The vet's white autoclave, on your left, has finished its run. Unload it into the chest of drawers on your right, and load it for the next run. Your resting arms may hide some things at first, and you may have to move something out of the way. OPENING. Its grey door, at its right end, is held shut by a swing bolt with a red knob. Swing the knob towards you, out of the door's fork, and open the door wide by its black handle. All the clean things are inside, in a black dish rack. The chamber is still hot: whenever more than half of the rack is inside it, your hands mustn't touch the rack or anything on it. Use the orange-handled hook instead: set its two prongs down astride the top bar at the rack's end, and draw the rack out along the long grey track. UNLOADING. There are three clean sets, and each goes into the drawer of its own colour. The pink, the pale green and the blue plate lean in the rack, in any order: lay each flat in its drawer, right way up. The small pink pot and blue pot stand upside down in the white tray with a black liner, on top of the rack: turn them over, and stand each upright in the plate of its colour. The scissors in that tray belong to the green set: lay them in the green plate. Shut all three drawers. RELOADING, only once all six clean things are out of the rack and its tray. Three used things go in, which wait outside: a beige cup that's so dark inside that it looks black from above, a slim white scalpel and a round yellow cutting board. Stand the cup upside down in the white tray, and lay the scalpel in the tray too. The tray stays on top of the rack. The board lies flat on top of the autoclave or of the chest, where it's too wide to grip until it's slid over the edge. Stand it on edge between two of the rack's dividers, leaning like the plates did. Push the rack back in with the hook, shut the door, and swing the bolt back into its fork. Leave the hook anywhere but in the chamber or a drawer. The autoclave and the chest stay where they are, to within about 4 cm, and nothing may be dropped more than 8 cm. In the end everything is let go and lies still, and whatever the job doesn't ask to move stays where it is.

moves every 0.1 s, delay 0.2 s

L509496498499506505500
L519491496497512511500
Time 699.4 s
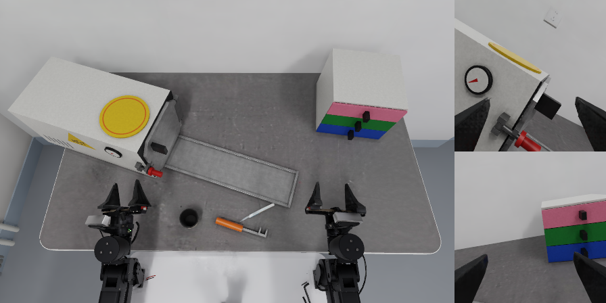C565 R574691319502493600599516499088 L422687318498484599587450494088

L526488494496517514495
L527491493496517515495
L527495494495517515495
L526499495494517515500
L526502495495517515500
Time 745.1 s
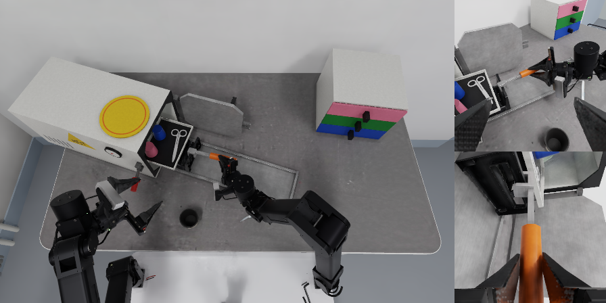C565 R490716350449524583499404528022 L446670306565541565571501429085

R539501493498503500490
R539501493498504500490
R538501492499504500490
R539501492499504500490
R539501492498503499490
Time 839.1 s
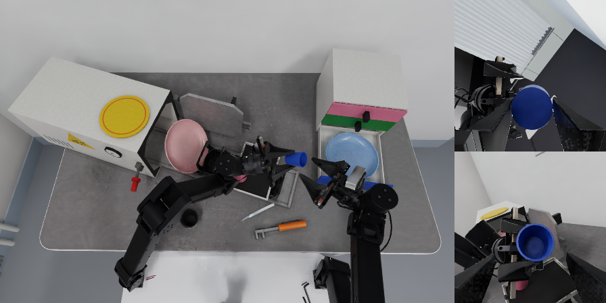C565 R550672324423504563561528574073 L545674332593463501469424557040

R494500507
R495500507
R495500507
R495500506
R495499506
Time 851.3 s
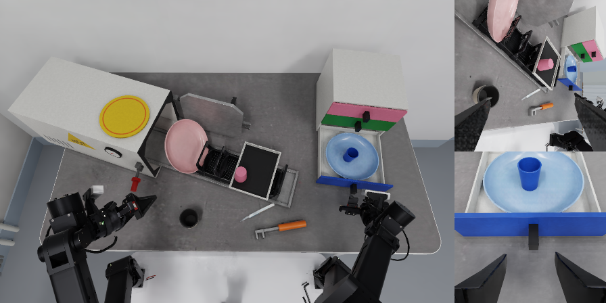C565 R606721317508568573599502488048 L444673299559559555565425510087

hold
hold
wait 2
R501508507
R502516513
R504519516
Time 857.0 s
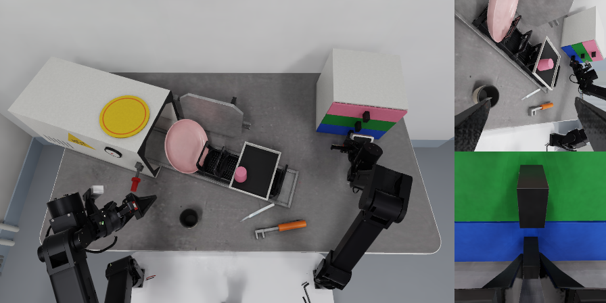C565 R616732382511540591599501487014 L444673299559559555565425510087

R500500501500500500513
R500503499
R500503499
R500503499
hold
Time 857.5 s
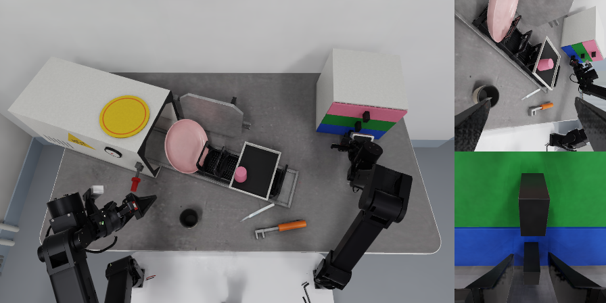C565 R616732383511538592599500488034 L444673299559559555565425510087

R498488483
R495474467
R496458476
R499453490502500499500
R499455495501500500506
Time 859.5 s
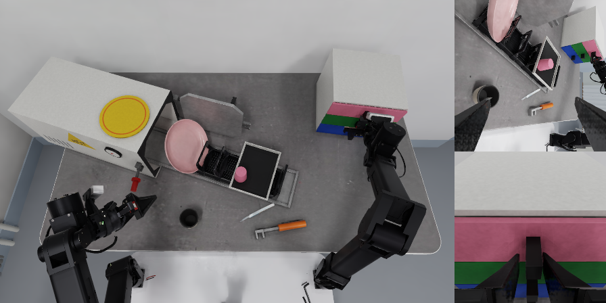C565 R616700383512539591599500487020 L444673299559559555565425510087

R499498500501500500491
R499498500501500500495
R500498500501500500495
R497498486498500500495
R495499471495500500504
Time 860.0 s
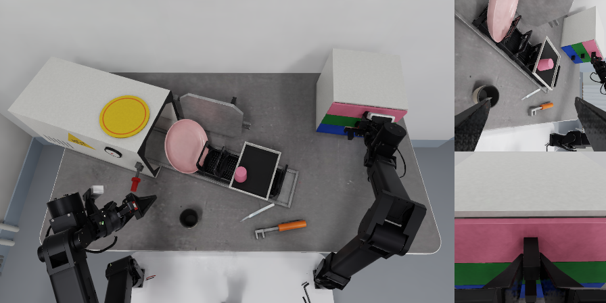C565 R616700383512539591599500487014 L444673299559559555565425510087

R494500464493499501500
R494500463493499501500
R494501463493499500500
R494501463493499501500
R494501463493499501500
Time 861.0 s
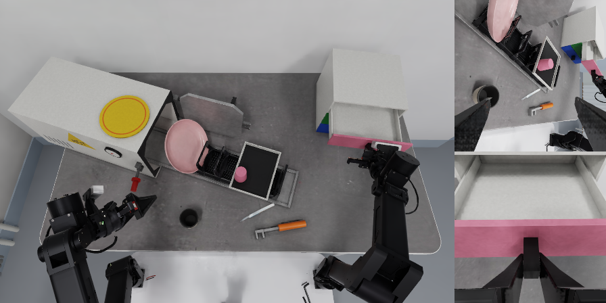C565 R611700350511556582599500486014 L444673299559559555565425510087

R495501477495499501500
R496501481496499500500
R496501481496499500500
R496501481496499501500
R496501484497499501500
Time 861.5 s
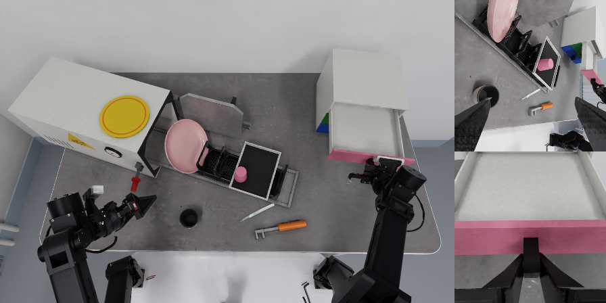C565 R610700337511562578599500486014 L444673299559559555565425510087

R496501487497499500500
R497501490
R497501491498500501500
R497501491498499501500
R497501490497499501500
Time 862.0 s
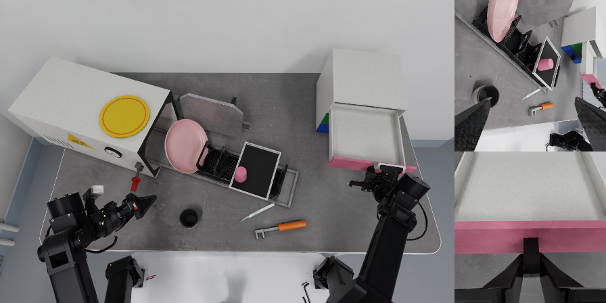C565 R609700331511565575599500486014 L444673299559559555565425510087

R497501490
R497501493
R498501497
R498500498
R498501498
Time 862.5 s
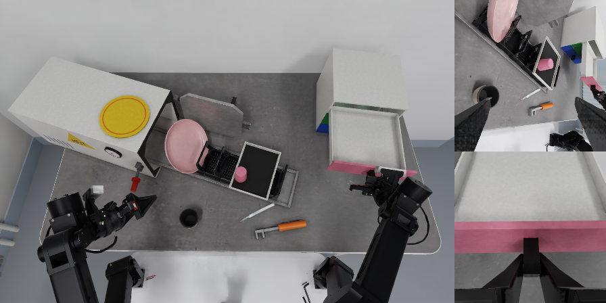C565 R608700328510566574599500486014 L444673299559559555565425510087

R498501498
R498500499
R498501499
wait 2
R499500500499500500521
R499500500500500500521
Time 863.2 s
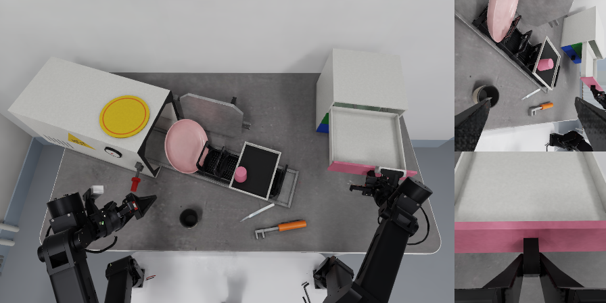C565 R608700327510567574599500486014 L444673299559559555565425510087

R501500500500500500513
hold
hold
hold
hold
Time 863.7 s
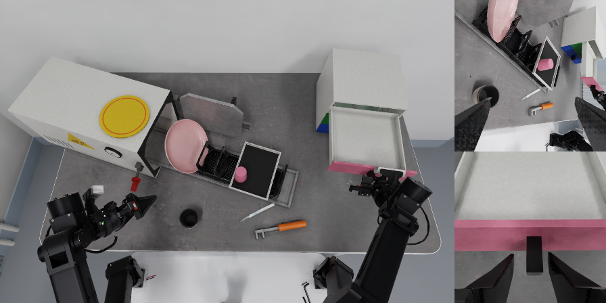C565 R608700327509567574599501487034 L444673299559559555565425510087

R496479493
R490459484501499499500
R476471487501497499500
R463496494499494500500
R460507497498495500500
R478504498
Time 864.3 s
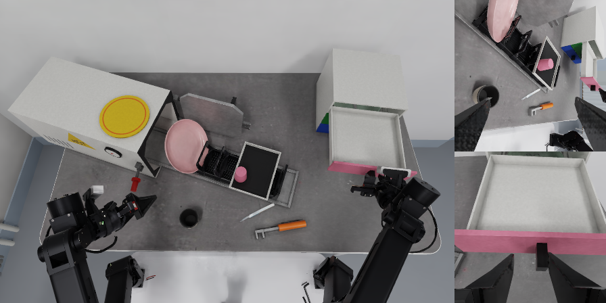C565 R602689324508565576600498491034 L444673299559559555565425510087

R479505499500499499500
R471507501501497499500
R464505502502496499500
R479503501
R480504501501499499500
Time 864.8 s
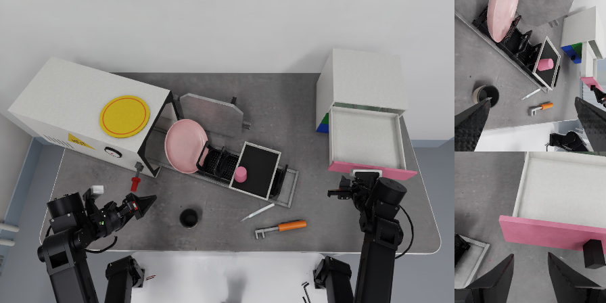C565 R585691324503565576600495501034 L444673299559559555565425510087

R472505502501498498500
R465505502501497498500
R480503502
R481503502502500499500
R472504502502498498500
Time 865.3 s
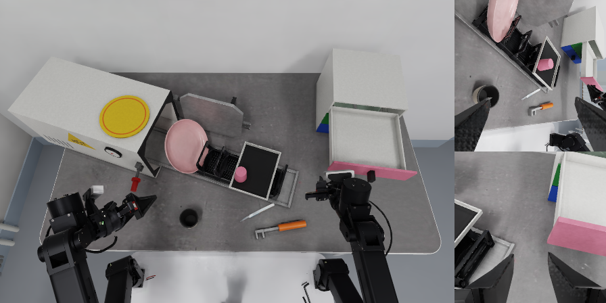C565 R570693325498564577599493509034 L444673299559559555565425510087

R466505503502496498500
R480502502
R480502502502500499500
R472503503502498499500
R466504504502497499500
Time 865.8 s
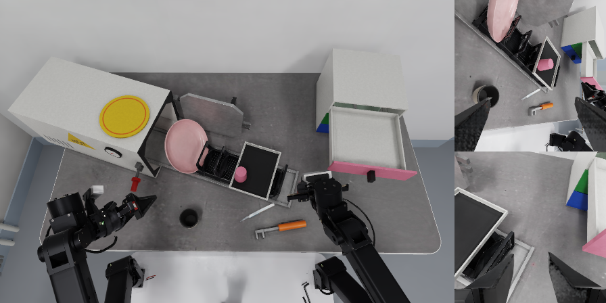C565 R557695325495562578598489515034 L444673299559559555565425510087

R479502503
R478501503503499499500
R471501504503498498500
R465503504503497499500
R479500503502499500500
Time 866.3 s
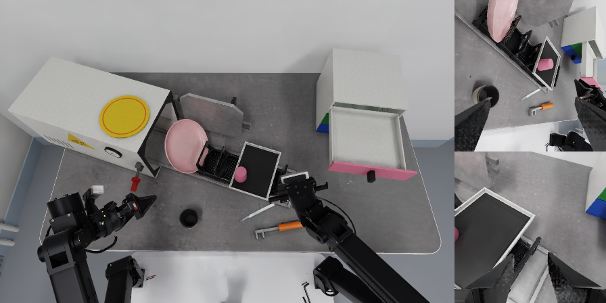C565 R542698326491562578596486522034 L444673299559559555565425510087

R478500503502499500500
R471501504503497499500
R465504504503496498500
R477500503
R477500503502499499500
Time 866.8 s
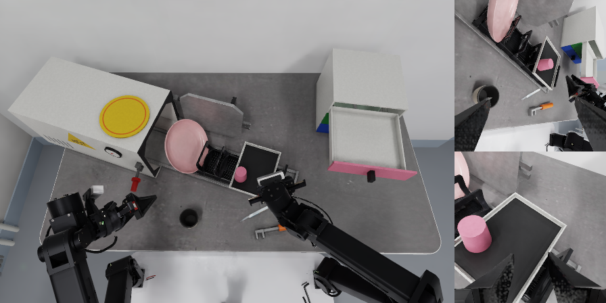C565 R527700327486560579594483530034 L444673299559559555565425510087

R471502504502497499500
R465504503502496499500
R477501503502498499500
R477501503502498499500
R471502504503497498500
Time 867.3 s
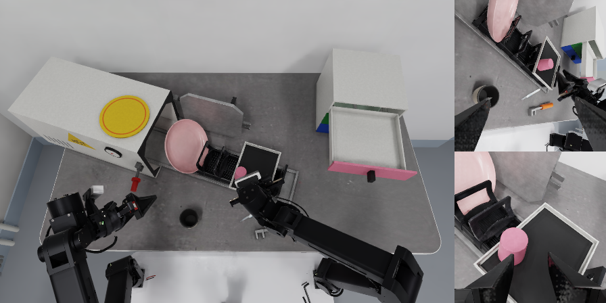C565 R513702328482559578591480536034 L444673299559559555565425510087

R464504503503495498500
R478502502502498498500
R478502502502498498500
R471504503502497497500
R464506503502495497500
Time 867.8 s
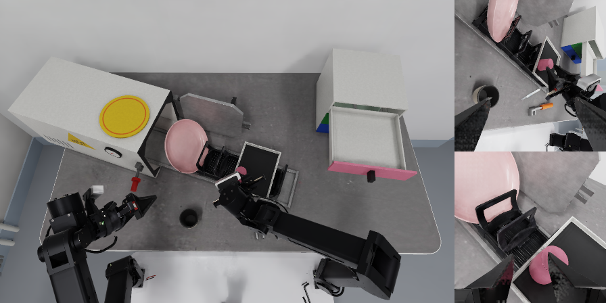C565 R499703329478558578588477542034 L444673299559559555565425510087

R477503502502497498500
R478503502502497498500
R471504503502496497500
R464506502502495497500
R477505501502497498500
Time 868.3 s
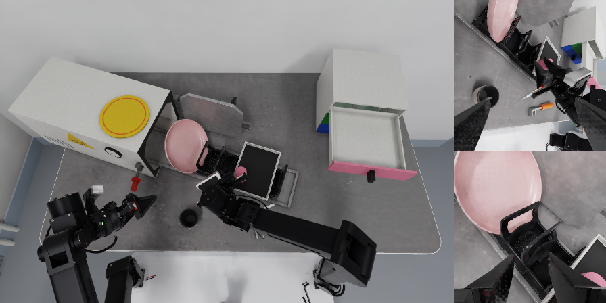C565 R485705330474557578584474548034 L444673299559559555565425510087

R477505502502497498500
R470505503502496497500
R466506502502495497500
R477506501501497497500
R482506501501497497500
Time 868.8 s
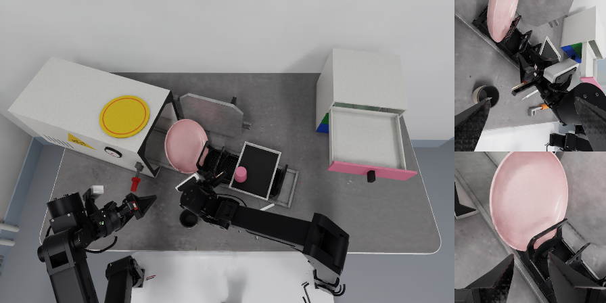C565 R469707331469556577579471553034 L444673299559559555565425510087

R482506501501497497500
R483507500500497497500
R486506499
R489506499500499498500
R492506499
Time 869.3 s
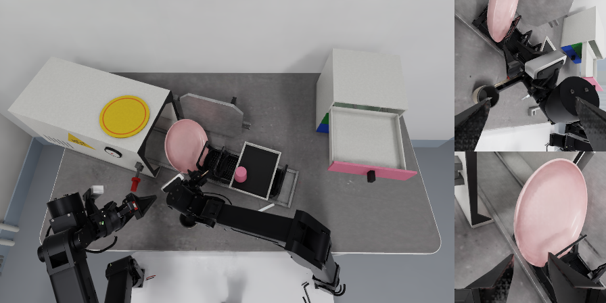C565 R460708332466555576576468557034 L444673299559559555565425510087

R493506500500499498500
R493505501
R493506500500499498500
R493507499500498498500
R496506499
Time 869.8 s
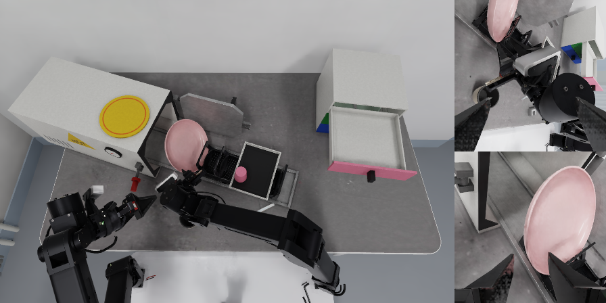C565 R455709332465555576575467558034 L444673299559559555565425510087

R498505499
R499504499
R499504499
R500503500
hold
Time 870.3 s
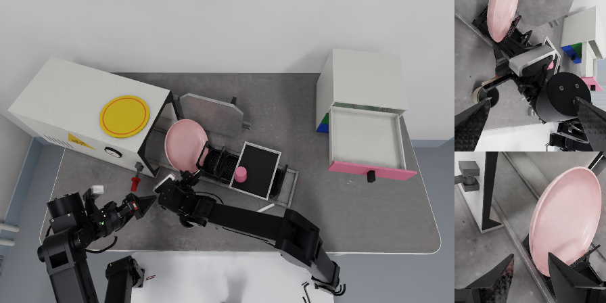C565 R454710332465556575573467559034 L444673299559559555565425510087

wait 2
R497508512501501500500
R493516525
R494516524
R494513520
R490510518
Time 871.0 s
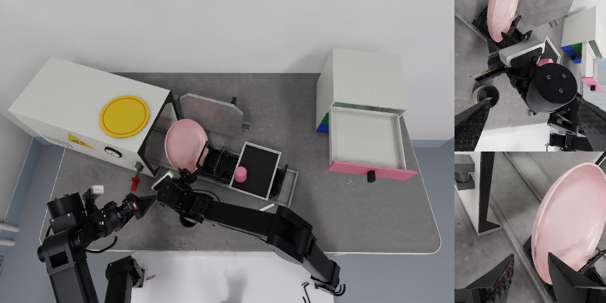C565 R452715337466555576574466558034 L444673299559559555565425510087

R493508511500500500465
R498504505500500500465
R499500500500500500480
hold
R503501501
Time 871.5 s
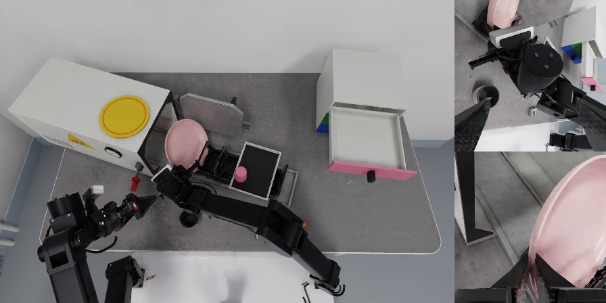C565 R449718343465555576574466559004 L444673299559559555565425510087

R503501501
R501487501
R500473502
R499463503
R500456504
R500455503
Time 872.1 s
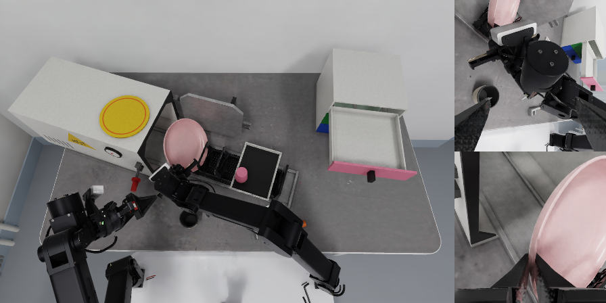C565 R448715342465557574573467559004 L444673299559559555565425510087

R500458502
R502474502
R501488501
R500497499
R499496500
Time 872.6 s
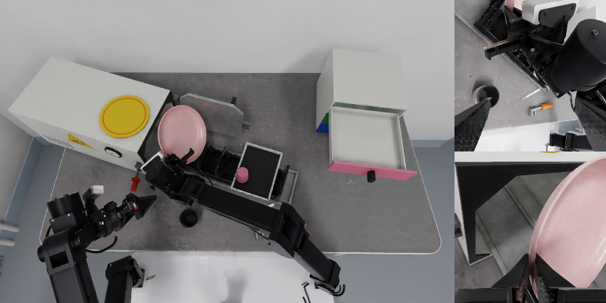C565 R447699344467556576574466557004 L444673299559559555565425510087

R498496500
R498496500
R499496500
R499498500
R499498500
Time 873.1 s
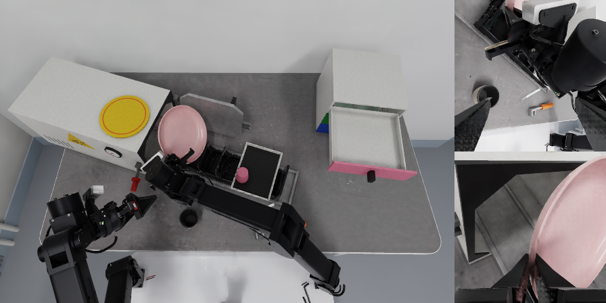C565 R448698344467556576574465557004 L444673299559559555565425510087

hold
hold
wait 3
R514494497498501497496
R527489494495503495496
R536485494494505493496
